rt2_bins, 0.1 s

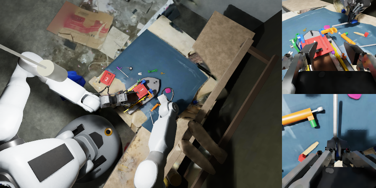R 656 -120 50, 23 -3 -97, 96 -13 24, 7. L 503 66 121, 81 -37 -46, -43 -90 -2, 62. Camera 463 -40 1087, 8 11 -99, 81 -59 0

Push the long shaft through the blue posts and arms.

0 120 137 135 129 130 133 255 128 128 128 128 128 128 97
